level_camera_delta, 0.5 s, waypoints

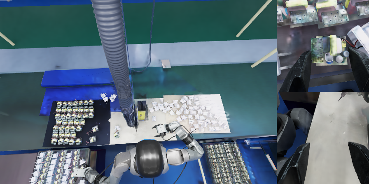R 120 962 91, -78 59 -19, -23 1 97, 51. L -425 1129 -172, -63 77 6, 9 -1 100, 46. Camera 1064, 0 92 40, 100 0 0

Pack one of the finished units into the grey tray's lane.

R500500500500500500499 L500500500500500499515
